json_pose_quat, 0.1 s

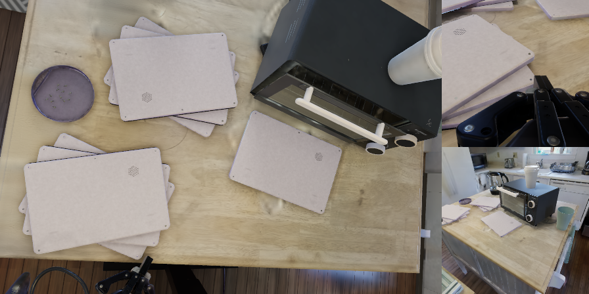R 276 175 50, 74 -50 -44, -56 -83 0, 2. Camera 454 202 735, 7 -26 -96, -3 -97 26
{"arm": {"position": [0.276, 0.175, 0.050], "rotation": [0.155, 0.811, -0.248, 0.506], "gripper": 0.002}}

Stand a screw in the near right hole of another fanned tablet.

{"arm": {"position": [0.276, 0.172, 0.053], "rotation": [0.152, 0.812, -0.246, 0.506], "gripper": 0.000}}
